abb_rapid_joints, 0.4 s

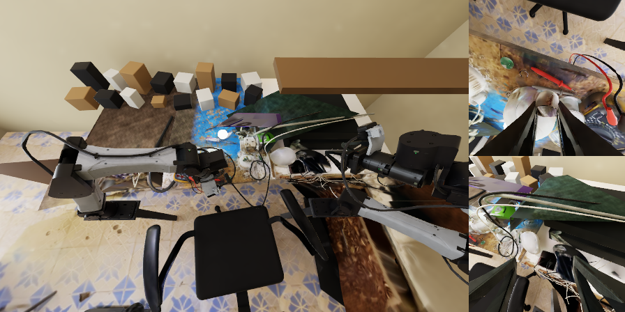R joints 46 30 51 -60 15 14, 158 -391 255, 71 36 -60, 43 -90 -4, 76. L joints -75 123 99 -58 -11 82, 144 68 65, 21 -8 -97, -38 91 -16, 29. Camera -68 -34 657, 45 -2 -89, -1 -100 1
T_ROB_R: MoveAbsJ [45.5,29.8,51.3,-60.0,14.8,13.9], vmax, fine, tool0;
T_ROB_R: g_MoveTo 75.8;
T_ROB_L: MoveAbsJ [-75.2,123.4,99.3,-58.3,-10.7,82.0], vmax, fine, tool0;
T_ROB_L: g_MoveTo 29.0;

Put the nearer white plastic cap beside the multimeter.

T_ROB_R: MoveAbsJ [62.5,35.7,45.8,-53.4,24.6,24.7], vmax, fine, tool0;
T_ROB_R: g_MoveTo 68.8;
T_ROB_L: MoveAbsJ [-74.2,113.1,92.8,-61.1,-8.0,73.8], vmax, fine, tool0;
T_ROB_L: g_MoveTo 0.0;
